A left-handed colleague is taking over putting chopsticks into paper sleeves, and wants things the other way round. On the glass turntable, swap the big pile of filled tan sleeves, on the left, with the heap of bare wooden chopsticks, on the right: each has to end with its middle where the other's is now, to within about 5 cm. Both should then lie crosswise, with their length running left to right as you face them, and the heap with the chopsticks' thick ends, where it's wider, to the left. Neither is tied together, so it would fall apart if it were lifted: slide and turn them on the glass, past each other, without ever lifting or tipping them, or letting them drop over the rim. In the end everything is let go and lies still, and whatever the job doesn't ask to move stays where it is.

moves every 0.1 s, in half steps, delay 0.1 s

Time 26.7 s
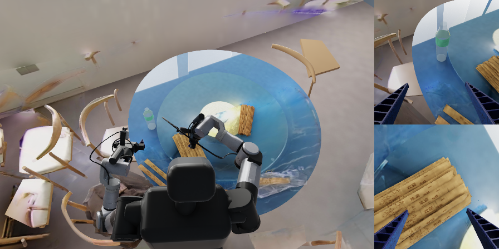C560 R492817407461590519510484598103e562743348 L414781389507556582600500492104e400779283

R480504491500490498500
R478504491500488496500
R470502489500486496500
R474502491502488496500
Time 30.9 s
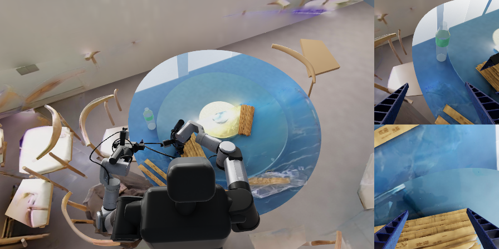C560 R467829399462592508467478592103e538745349 L414781389507556582600500492104e400779283

R524516511
R528508511
R520504509
R516500512500506500500
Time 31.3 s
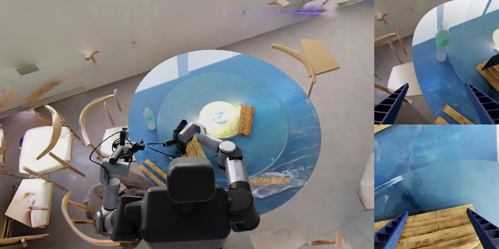C560 R471832401463592509466478592103e539745349 L414781389507556582600500492104e400779283

R522500519500512500500
R523502521500512500500
R526504519500512500500
R527502521500514500500
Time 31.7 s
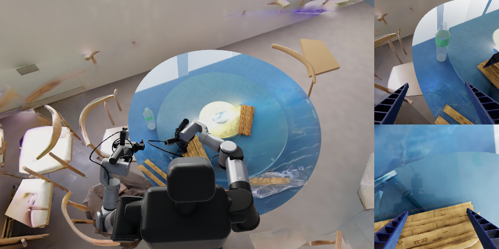C560 R473831403463592511472478593103e540744349 L414781389507556582600500492104e400779283

R529502521500514498500e510490504
R527502521500514498500
R526500519500510498500
R526502515500510500500
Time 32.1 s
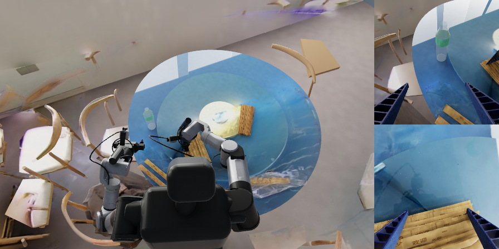C560 R478832407464592514481478596103e542743349 L414781389507556582600500492104e400779283

R528502517500512500500
R530502517500514498500
R530502517498514498500
R526502515498510500500
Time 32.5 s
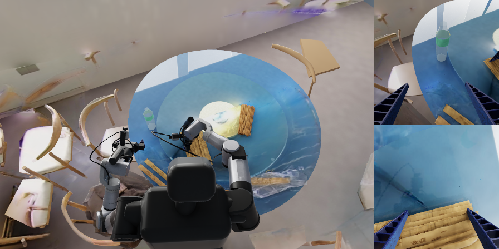C560 R482832410466592517489478597103e543743350 L414781389507556582600500492104e400779283

R526502513500510500500
R530502513500512500500
R532504513498512498500
R532504515498514498500
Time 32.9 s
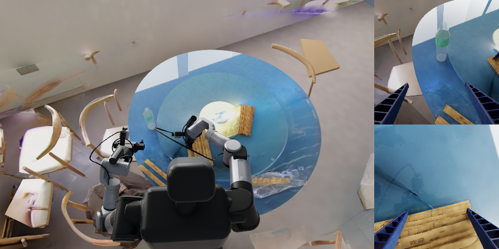C560 R487831413467592519496478597103e545743350 L414781389507556582600500492104e400779283

R526502511498512500500
R526502511498510500500
R530504511498512500500
R534504511498514500500
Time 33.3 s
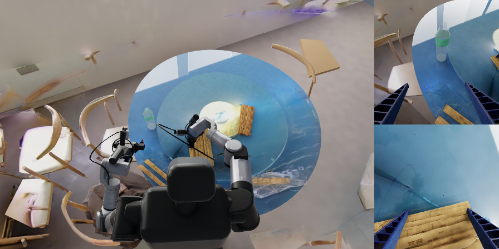C560 R491832416468593521504479598103e546742350 L414781389507556582600500492104e400779283

R534502511498514498500
R526502507498510498500
R528504507498510500500
R534504509498512500500
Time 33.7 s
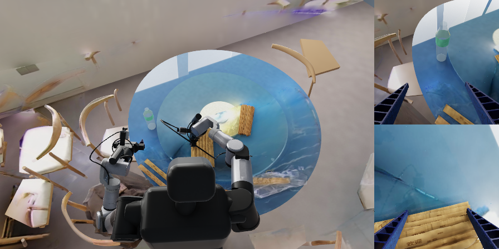C560 R496832418470593523511480597103e548742350 L414781389507556582600500492104e400779283

R536504509498514500500
R534504507498514500500
R528504505498510498500
R526504503496510500500
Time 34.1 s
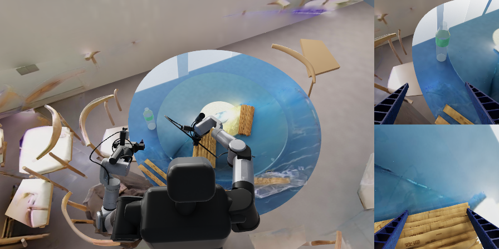C560 R502832420472593524520481596103e550742350 L414781389507556582600500492104e400779283

R532504505496512500500
R536504505496514500500
R536504503496514500500
R530504503496510500500
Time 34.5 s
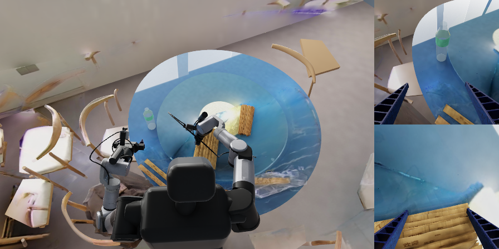C560 R507832421474593525527483595103e552742350 L414781389507556582600500492104e400779283

R530504501496510500500
R532504501496512500500
R536504499496514500500
R534504499496514500500
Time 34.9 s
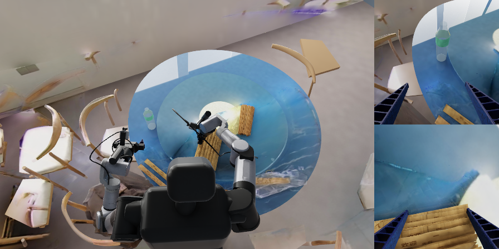C560 R512832422475594525534485593103e554742350 L414781389507556582600500492104e400779283

R528506499496510500500
R526504497496508500500
R532504497496512500500
R536504497496514502500
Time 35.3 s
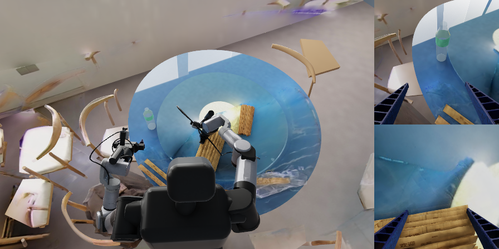C560 R517833422477594525541487590103e556742349 L414781389507556582600500492104e400779283

R532506495496512502500
R526506495498510500500
R524504495498510500500
R530504495496510500500
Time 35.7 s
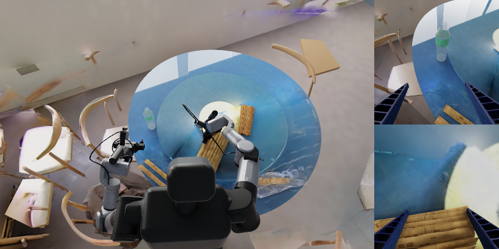C560 R523833422478594525549488587103e559742349 L414781389507556582600500492104e400779283

R534504493496512502500
R536504493496514502500
R526504493498510500500
R522504493498508500500
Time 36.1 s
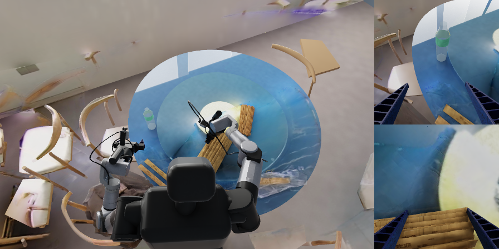C560 R529833421479594525556490583103e563741348 L414781389507556582600500492104e400779283

R528504491496510502500
R534504491496514502500
R532504489496514500500
R522504491498508500500
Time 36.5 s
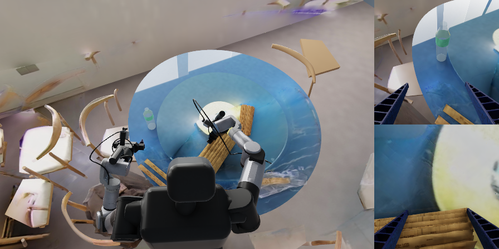C560 R534833420480595526562492578103e567741347 L414781389507556582600500492104e400779283

R524506489498508500500
R530506489498512502500
R532504487496512502500
R530504487496512502500
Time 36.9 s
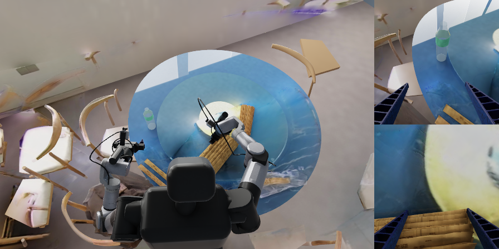C560 R539834419481595526568494573103e571741346 L414781389507556582600500492104e400779283

R522504489498510500500
R524504487498510500500
R526504485498510502500
R530504485496512502500
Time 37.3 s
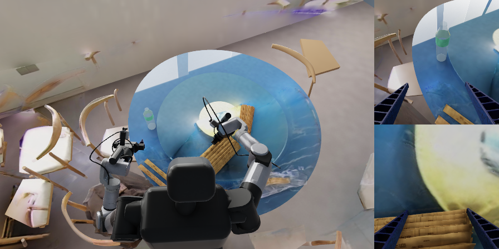C560 R543834417482595526573495568103e574740344 L414781389507556582600500492104e400779283

R528504485496512502500
R522504487498510502500e518508486
R522504485498510502500e520510485
R525504481496510502500
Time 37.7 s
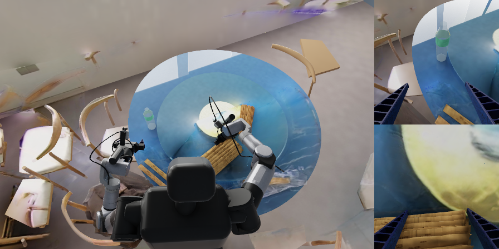C560 R548834415483595527578497562103e579741342 L414781389507556582600500492104e400779283

R529504481496512502500
R529504481498512502500
R520504485498508502500
R520504483498508500500
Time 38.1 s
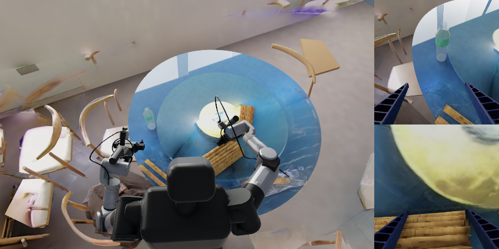C560 R553834412483595527583499556103e583741339 L414781389507556582600500492104e400779283

R520502483498510500500
R522504483498510500500
R520504483500510500500
R518504484500508500500
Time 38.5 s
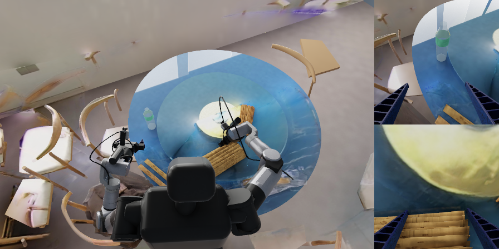C560 R557834410484595528587500550103e586740337 L414781389507556582600500492104e400779283

R516504484498506500500
R512502488
R512502488498504500500
R510502488498506500500
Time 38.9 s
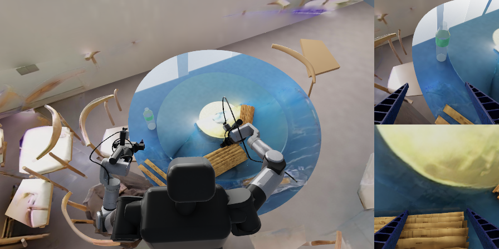C560 R559835408485595528588500547103e589739335 L414781389507556582600500492104e400779283

R512502488500506500500
R510502488500504498500
R510504488498504498500
R510504488498504500500
